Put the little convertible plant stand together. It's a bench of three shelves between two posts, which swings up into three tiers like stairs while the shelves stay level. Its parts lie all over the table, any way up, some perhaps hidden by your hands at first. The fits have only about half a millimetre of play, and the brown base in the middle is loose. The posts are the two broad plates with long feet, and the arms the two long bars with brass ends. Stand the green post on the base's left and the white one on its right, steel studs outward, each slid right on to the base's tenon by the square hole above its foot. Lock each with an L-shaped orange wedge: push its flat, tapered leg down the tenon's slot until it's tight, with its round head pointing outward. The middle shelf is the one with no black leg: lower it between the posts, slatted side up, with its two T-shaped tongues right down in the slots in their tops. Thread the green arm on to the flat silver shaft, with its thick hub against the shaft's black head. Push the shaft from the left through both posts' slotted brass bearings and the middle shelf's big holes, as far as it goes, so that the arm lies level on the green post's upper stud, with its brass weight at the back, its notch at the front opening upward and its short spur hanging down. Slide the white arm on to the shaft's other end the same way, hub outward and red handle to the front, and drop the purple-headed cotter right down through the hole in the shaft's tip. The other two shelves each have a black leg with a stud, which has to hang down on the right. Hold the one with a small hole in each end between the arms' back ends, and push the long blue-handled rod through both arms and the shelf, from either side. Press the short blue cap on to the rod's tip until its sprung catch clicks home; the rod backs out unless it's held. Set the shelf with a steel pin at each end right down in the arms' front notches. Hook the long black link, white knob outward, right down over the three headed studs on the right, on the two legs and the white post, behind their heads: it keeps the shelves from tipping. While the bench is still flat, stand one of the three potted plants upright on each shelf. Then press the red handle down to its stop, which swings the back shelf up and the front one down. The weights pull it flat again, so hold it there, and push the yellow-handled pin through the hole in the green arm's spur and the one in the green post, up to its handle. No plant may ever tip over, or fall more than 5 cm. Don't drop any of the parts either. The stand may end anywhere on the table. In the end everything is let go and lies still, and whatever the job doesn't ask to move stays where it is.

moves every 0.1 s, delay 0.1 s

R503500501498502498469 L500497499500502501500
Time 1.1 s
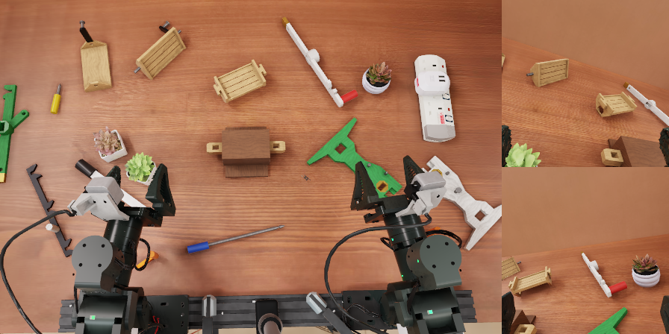C573 R554675308478504598595523520091 L447677305514511598594466490091

R506500502496503496469 L500495499500504503500
R512500503492505491486 L502491497500508506500
R517495504490507486500 L506487495499514508500
R518487505491507484500 L510481493500518509500
R519485506491506482500 L515474492502522510500
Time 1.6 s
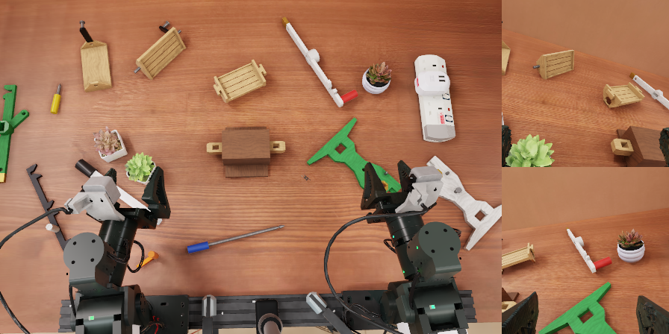C573 R558681308484524596598516512061 L444679304517518597595470489091

R521487506490506482500 L519473490502526511500
R521488506490506481500 L519473489502527513500
R521487506489505481500 L519471489503528513500
R522488506489504481500 L519469489505529513500
R523487507489504481500 L516469491507527512500
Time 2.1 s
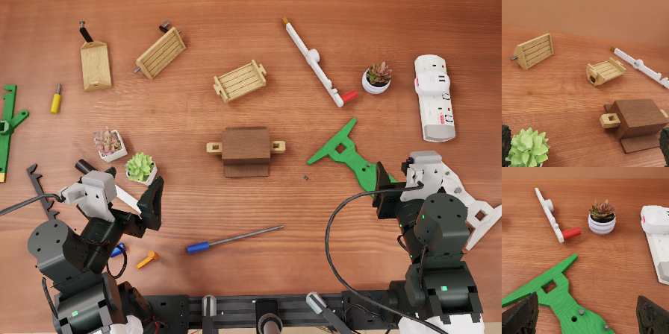C573 R566685309499552586600495504061 L447675300540530586591478465091

R523488507488502482500 L514469492509526512500
R523488507487501482500 L512470493510523512500
R523489507487501483500 L509470495511521512500
R522489507487499483500 L507471496512519512500
R523489507486499484500 L504472498512518512500
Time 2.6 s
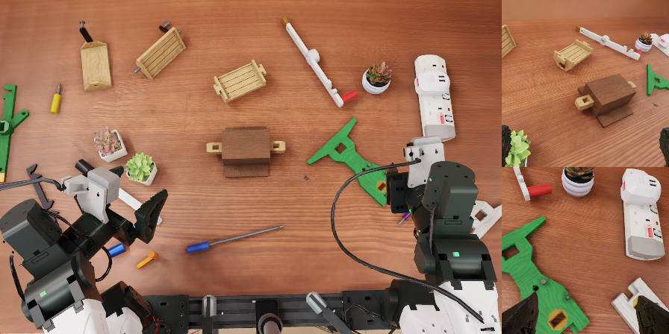C573 R573689309511572568597478507061 L451671296558536573581483445091

R524489507486498484500 L503473498512518512500
R524490508486497485500 L502474499512517512500
R523492507485496486500 L501475500512517512500
R523491507484495486500 L501475500512517512500
R523492507484494487500 L500478502512515511500
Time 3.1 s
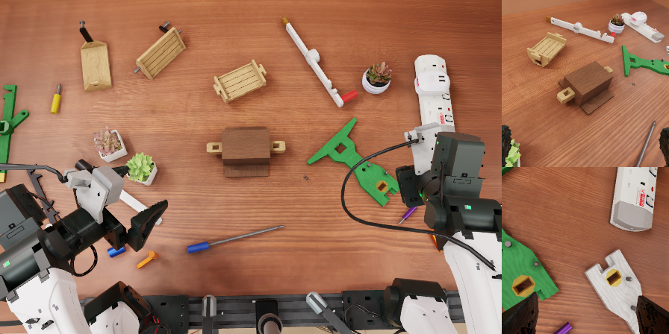C573 R580692308519586547594470518061 L453667293568542561571487431091

R524493507484494488500 L500480503513513510500
R524494507483493489500 L500484504511509507500
R524494507483493490500 L499487504509505505500
R524495507483492491500 L498488504507503503500
R525496506482492492500 L498488504505502501500
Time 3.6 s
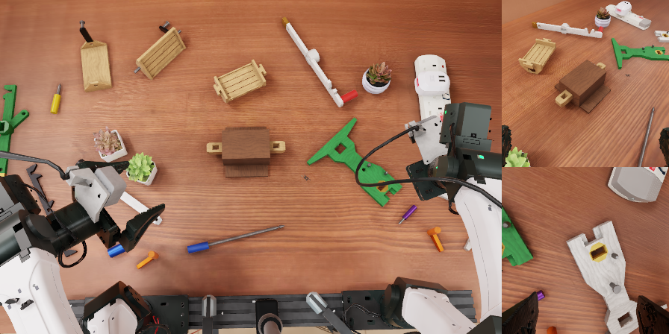C573 R587696307525595521589469534061 L453665293570543557564497423091

R524497505482491493500 L499489504505501501500
R524498505482490494500 L499489505504501500500
R524499505481490495500 L500490503503500500500
R525500505481490496500 L500492502
R525502504481489498500 L500496501
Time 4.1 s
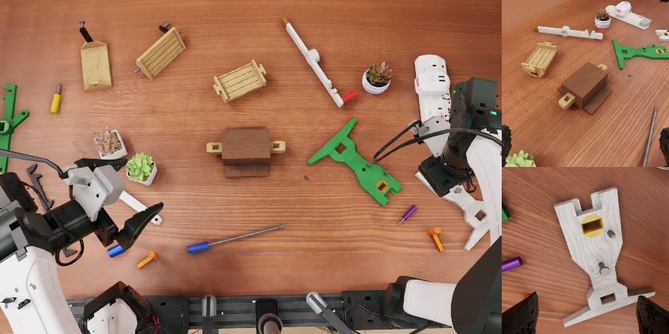C573 R595699305526596493584481551061 L453663294570542557563501423091

R525503503481489499500 L500497501
R524507502483490499500 L500498501
R522510501487491500500
R519509500490492500500
R517506501492493500500
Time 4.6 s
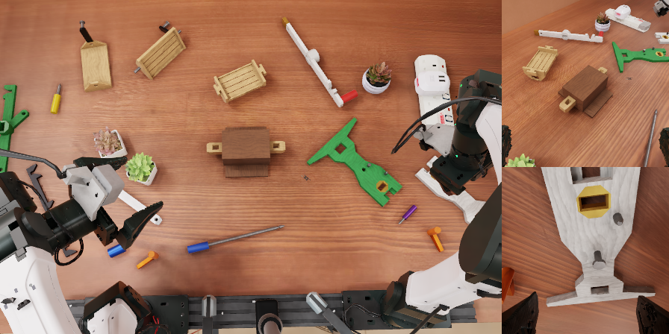C573 R602706303525592471579498561061 L453662294570541558563501422091

R513502504495494499500
R512501504497495499500
R511501503498496498500
R511502503499497498500
R510504503499497498500
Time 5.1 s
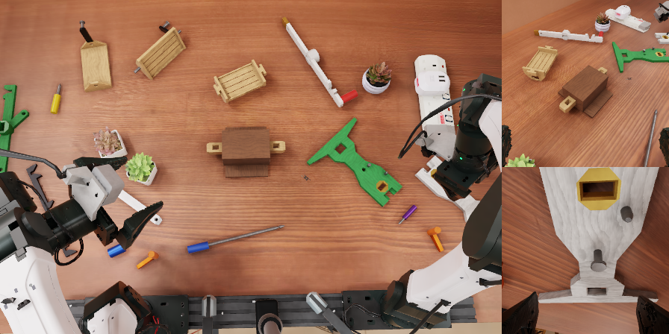C573 R604708301525591467577502564061 L453662294570541558563501422091

R510505502498497499500
R509507499498498499500
R508505500
R506503500
R504502499
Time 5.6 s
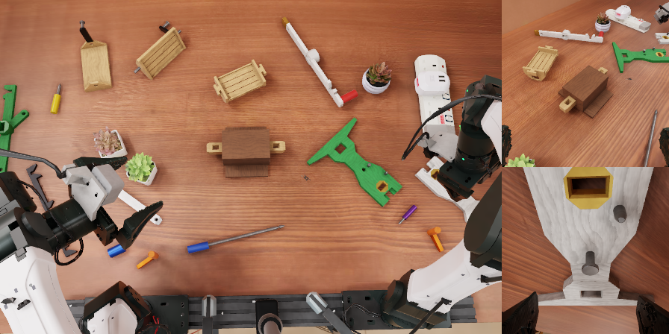C573 R605710302526591467576502565061 L453662294570541558563501423091

R504502500
R504502500
R504502500
R504501500
R503500500
R502500500
hold
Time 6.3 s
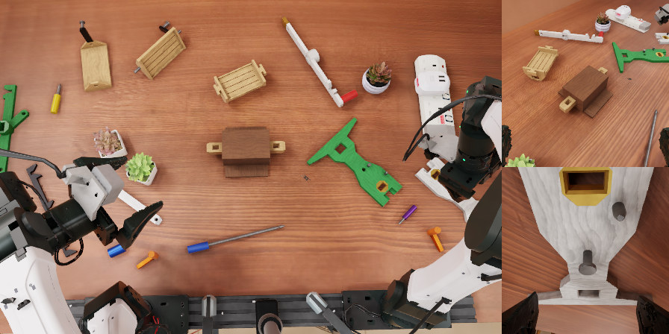C573 R606710301527590467575502566061 L453662294570541558563501423091

hold
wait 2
R500503499
R501505498
R501507496
R501508494
